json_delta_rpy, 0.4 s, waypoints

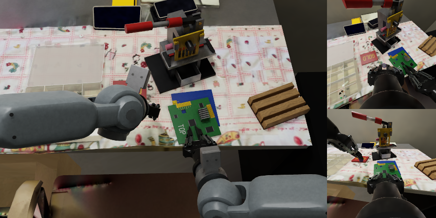R 500 -101 16, 85 5 -53, 5 -100 -2, 16. L 547 19 74, 46 -20 -86, -40 -92 0, 19. Camera 111 13 876, 47 -3 -88, -7 -100 0

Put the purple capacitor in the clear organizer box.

{"right": {"position": {"x": -6.0, "y": -4.3, "z": -10.7}, "rotation": {"roll": -0.7, "pitch": 1.5, "yaw": -0.3}}, "left": {"position": {"x": -11.8, "y": 61.2, "z": 3.3}, "rotation": {"roll": -0.3, "pitch": -0.3, "yaw": 8.1}, "grip": 0.00}}
